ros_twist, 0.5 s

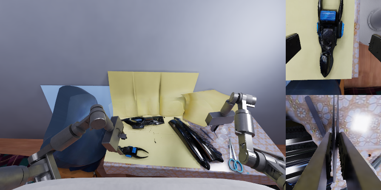R 570 -498 66, 1 -1 -100, 12 -99 1, 8. L 424 127 123, -3 -27 -96, -99 10 0, 94. Base. Camera 57 0 841, 76 1 -65, 0 -100 -1

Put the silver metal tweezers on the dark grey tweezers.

right_twist: {linear: {x: 0.001, y: 0.000, z: -0.057}, angular: {x: 0.00, y: 0.00, z: 0.01}}
right_gripper: {position: 0.000}
left_twist: {linear: {x: 0.000, y: 0.000, z: 0.000}, angular: {x: 0.00, y: 0.00, z: 0.00}}
left_gripper: {position: 0.094}
cmd_vel: {linear: {x: 0.000, y: 0.000}, angular: {z: 0.000}}
